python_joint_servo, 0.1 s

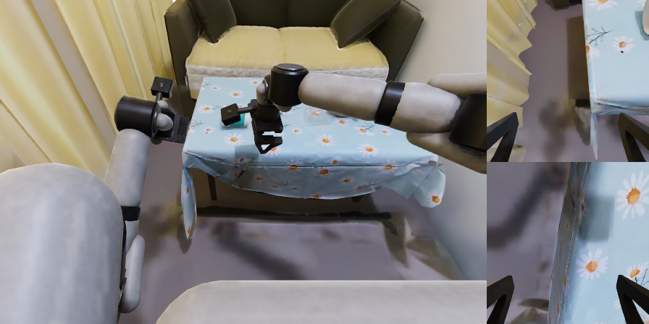R joints -60 18 -64 -90 -16 50 -66, 571 11 115, 20 10 -98, 97 13 21, 89. L joints -4 19 5 -130 6 80 -4, 589 274 134, 74 11 -66, -4 -98 -21, 89. Torso joints 320. Base. Camera 64 59 534, 70 0 -71, 0 -100 0
right.servo_j([-1.053, 0.322, -1.109, -1.572, -0.271, 0.877, -1.152])
right.gripper.move(0.089)
left.servo_j([-0.062, 0.331, 0.079, -2.269, 0.100, 1.400, -0.068])
left.gripper.move(0.089)
torso.move(0.320)
base.move(0.000, 0.000, 0.000)

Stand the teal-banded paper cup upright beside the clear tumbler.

left.gripper.move(0.090)
base.move(0.009, 0.004, 0.000)
